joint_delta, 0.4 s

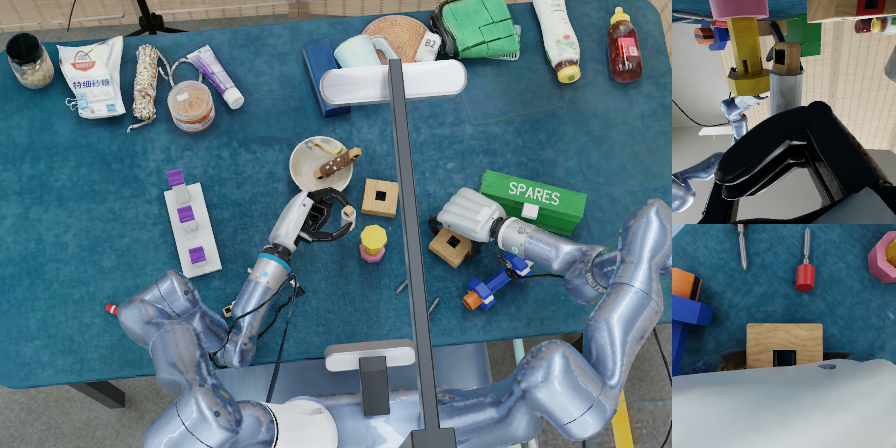R joints 48 -75 -7 -84 -91 46 -1, 349 -186 25, -25 24 -94, 70 71 -1, 63, tips -9 85 128, -23 135 146, -25 79 89, -39 79 74, -58 82 68. L joints -58 -112 14 -69 53 85 -48, 387 2 107, -2 -100 5, 100 -2 7, 23, tips 3 97 119, 24 116 143, 24 77 86, 39 75 74, 56 75 66. Camera -133 70 1474, 35 -3 -94, -8 -100 0

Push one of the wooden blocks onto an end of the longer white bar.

R580628565291672434363454t500500500i500500500m500500500 L498501499497500500501477t500500500i500500500
